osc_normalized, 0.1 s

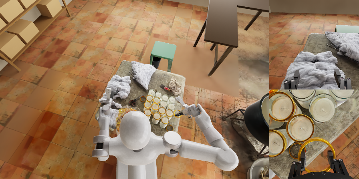R 305 -393 232, 26 16 -95, 49 -87 -1, 44. L 567 216 242, 96 -15 -24, -15 -99 2, 71. Camera -113 5 1454, 49 0 -87, -2 -100 -1

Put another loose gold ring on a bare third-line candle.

[0.078, 0.013, 0.020, 0.000, 0.002, -0.016, -0.56, 0.000, 0.000, 0.000, 0.000, 0.000, 0.000, -1.00]
